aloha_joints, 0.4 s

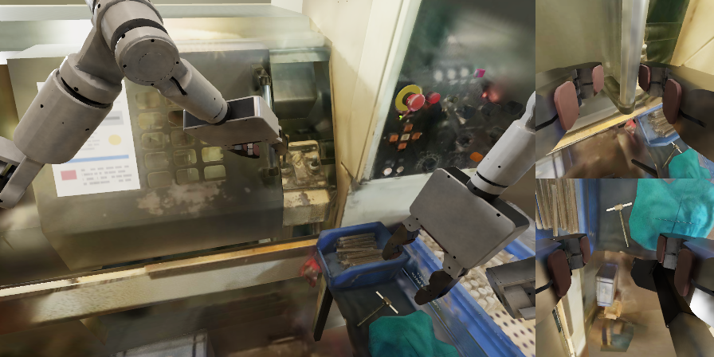R joints 161 -75 59 108 82 -139 -31, 411 -336 236, 5 11 -99, -95 -29 -8, 101. L joints -16 86 141 78 -60 -100 120, 668 4 431, 68 -29 -68, -18 -96 22, 58. Torso joints 314. Base. Camera 58 1 797, 80 0 -60, 0 -100 0
[-0.274, 1.500, 2.454, 1.356, -1.042, -1.746, 2.091, 0.57, 2.815, -1.308, 1.032, 1.889, 1.429, -2.428, -0.545, 1.00, 0.314, 0.000, 0.000, 0.000]

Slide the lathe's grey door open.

[-0.280, 1.474, 2.444, 1.387, -1.054, -1.793, 2.076, 0.57, 2.814, -1.308, 1.032, 1.889, 1.429, -2.428, -0.545, 1.00, 0.314, 0.000, 0.000, 0.000]
